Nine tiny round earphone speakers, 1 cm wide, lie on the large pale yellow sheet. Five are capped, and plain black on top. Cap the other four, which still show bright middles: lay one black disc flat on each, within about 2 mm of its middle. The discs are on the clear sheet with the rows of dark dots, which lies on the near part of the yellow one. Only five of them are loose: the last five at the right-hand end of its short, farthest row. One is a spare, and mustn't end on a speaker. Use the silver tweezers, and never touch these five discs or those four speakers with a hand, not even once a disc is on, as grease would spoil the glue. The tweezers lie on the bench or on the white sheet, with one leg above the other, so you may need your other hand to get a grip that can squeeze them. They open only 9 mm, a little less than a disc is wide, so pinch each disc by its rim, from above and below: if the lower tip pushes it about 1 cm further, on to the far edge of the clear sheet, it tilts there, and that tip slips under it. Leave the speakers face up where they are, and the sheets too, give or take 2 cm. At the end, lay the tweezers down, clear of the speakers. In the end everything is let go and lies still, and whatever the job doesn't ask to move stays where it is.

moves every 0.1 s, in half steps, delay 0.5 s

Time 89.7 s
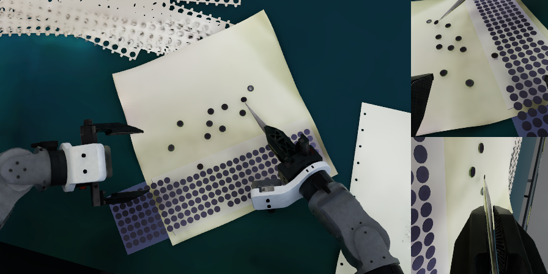C579 R528704293449540576480408535004e565670217 L483693278588545514510512401082e421662231

R510488515
R508488515
R509488513
R507490510
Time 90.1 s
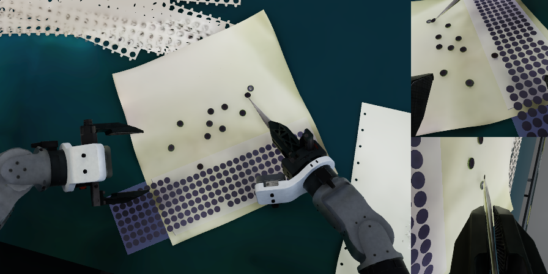C579 R529704295449540576480408535004e565669218 L483693278588545514510512401082e421662231

R506492508
R505494505
hold
hold
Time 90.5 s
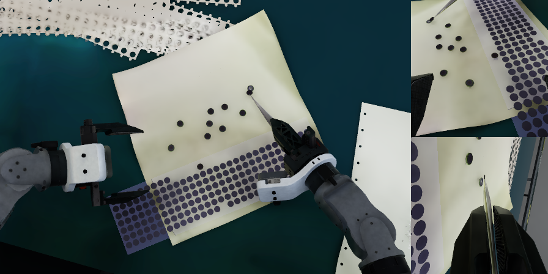C579 R530704296449540577480408534004e565669219 L483693278588545514510512401082e421662231

hold
hold
R498504501
R497508503
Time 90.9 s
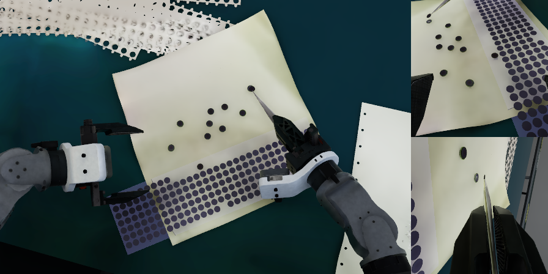C579 R531703297450539577481408534004e565669219 L483693278588545514510512401082e421662231

R495512503
R494516498
R494516498
R494510498
R495508496
R495506496
R495504496
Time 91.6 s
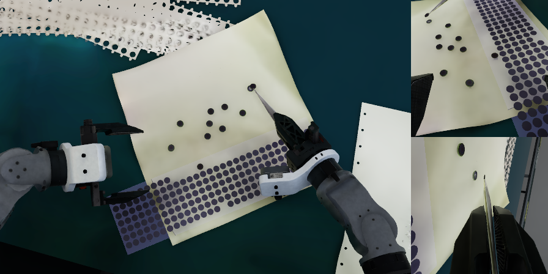C579 R531703297450538578481408533004e565669220 L483693278588545514510512401082e421662231

R495506496
R497504497
R499504498
hold
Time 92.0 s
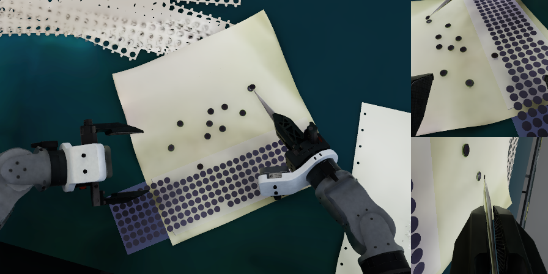C579 R531704298450538578481408533004e564670220 L483693278588545514510512401082e421662231

hold
hold
R500502500
hold
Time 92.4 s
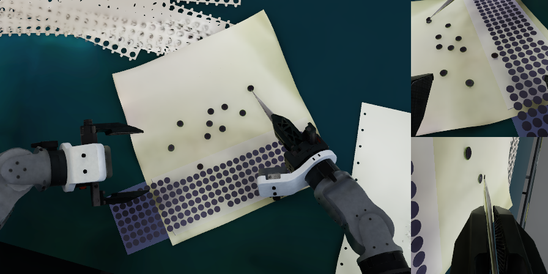C579 R530705297450538578481408533004e564670220 L483693278588545514510512401082e421662231

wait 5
R500500500500500500514
hold
hold
R500500500500500500492
R500500500500500500491
R500500500500500500495
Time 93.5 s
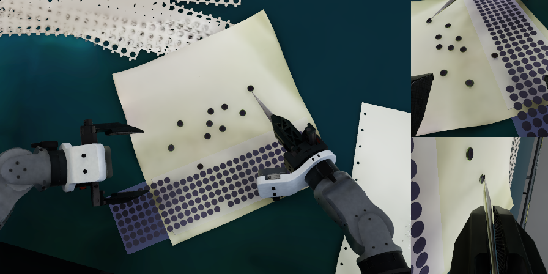C579 R530705297450539578481408534005e564670220 L483693278588545514510512401082e421662231

hold
hold
hold
R501500496
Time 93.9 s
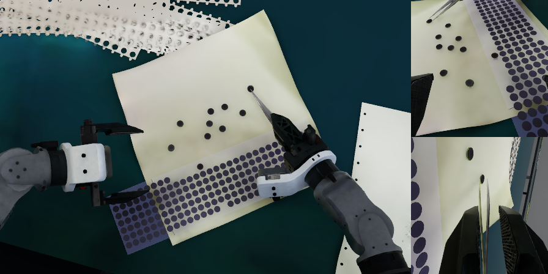C579 R530705297450539578481408534010e564670220 L483693278588545514510512401082e421662231

R504498495
R504496493
R504492495
R505486495
R508482494
R512472487
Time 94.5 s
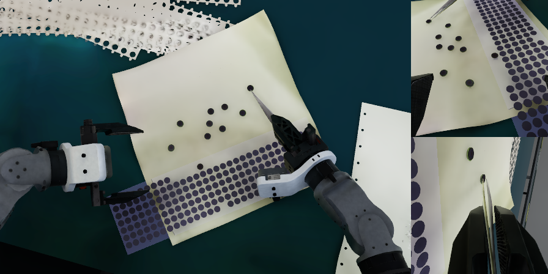C579 R530706297450539577481408534006e564670220 L483693278588545514510512401082e421662231

R516464482
R512470487
R505478497
R501490502
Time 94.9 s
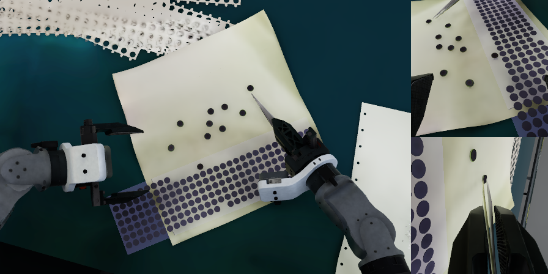C579 R531705295450539577480408534006e565669219 L483693278588545514510512401082e421662231

R504494501
R504496501
R504496501
R502498501
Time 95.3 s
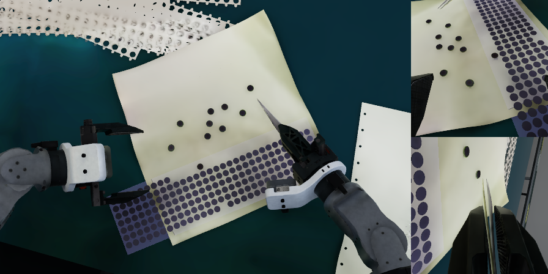C579 R532701292449539577480408534006e567667216 L483693278588545514510512401082e421662231

hold
hold
R491494489489502509494 L488494497
R479490477476504518494 L477488493
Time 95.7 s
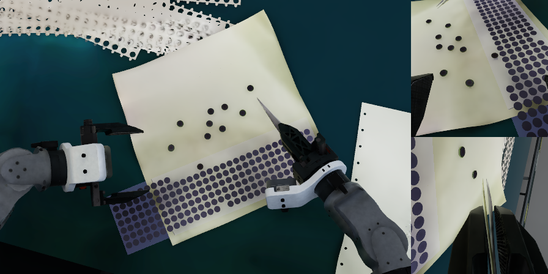C579 R532700293449539577481408533006e567667216 L483693278588545514510512401082e421662231

R468484472469506527500 L471482492
R465482471467506528500 L473476492
R467484472467508528500 L473476492
R465484469466508530497 L471476494
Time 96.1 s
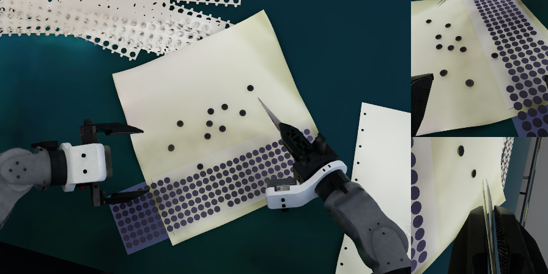C579 R532700292450539577481408534005e567667215 L483693278588545514510512401082e421661231

R465486469466508530497 L471474494
R463488469466506530497 L469476493
R463490469466506530497 L469476493
R463492469465506529497 L468478495
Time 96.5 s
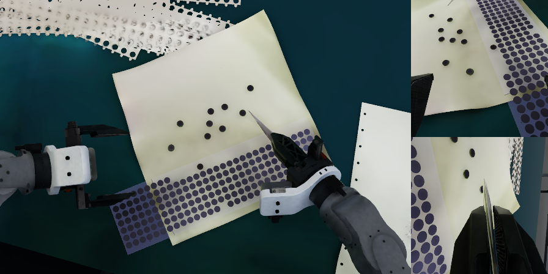C579 R528698288447546571495414551004e568666213 L477691277588546515511511401082e419659229

R464496467465506529497 L468476495
R462498466465506529497 L466478496
R462500466465508529497 L466476496
R461500468465508529497 L466478496
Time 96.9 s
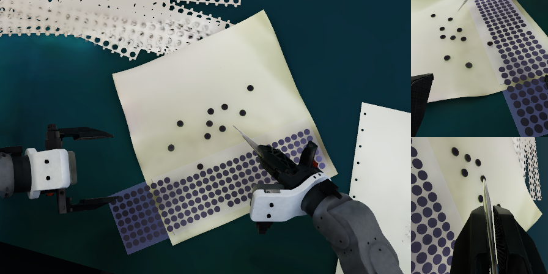C579 R523696282442550564511427567004e567667211 L472688275588545514510511401082e417655226

R462504466465506527497 L466478496
R460506466465506527497 L466478496
R460506464465506529497 L477482500
R459506463463504529497 L487488502
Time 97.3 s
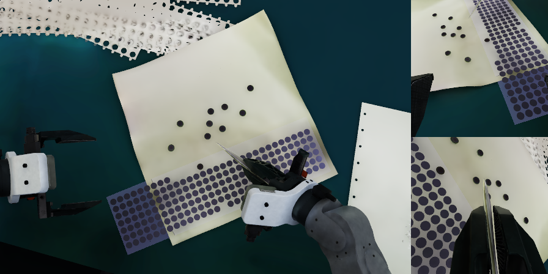C579 R517695277436552556525445580004e566668209 L467685273588545514510511401082e415651224

R459508463463504529497 L495494503
R459510463465504529497 L495498503
R463530469473502523497 L495500503
R473546478481500515497 L495500503
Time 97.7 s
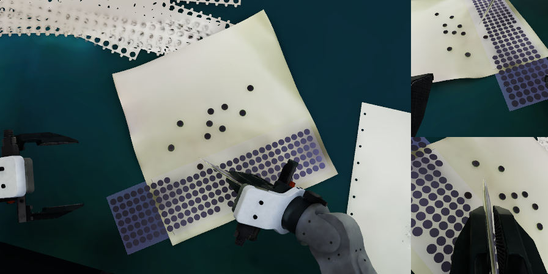C579 R511695272430552549536467587004e564671208 L462682272588545513509511401082e414648222

R482552484487500509497 L495500503
R484540489492500506497
R491534489
R496530491
